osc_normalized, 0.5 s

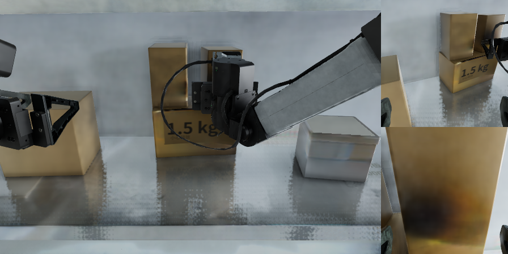R 488 -65 187, 100 -6 0, -6 -100 0, 98. L 235 235 237, 93 -36 -5, -36 -93 1, 98. Camera -160 4 369, 92 2 -40, 1 -100 -1

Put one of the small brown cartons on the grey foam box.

[0.145, -0.018, 0.002, -0.008, -0.002, 0.178, -1.00, 0.000, 0.000, 0.000, 0.000, 0.000, 0.000, -1.00]
